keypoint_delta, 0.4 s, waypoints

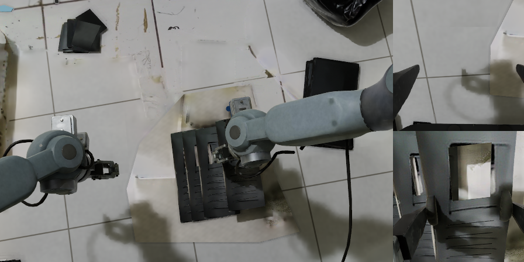R 105 1277 209, 0 100 0, 99 0 14, 87. L -239 1180 147, 0 100 0, 99 0 12, 101. Camera 1331, 0 98 21, 100 0 0

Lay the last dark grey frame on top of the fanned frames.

R476531487508498503487500497 L502500500502502499493499500
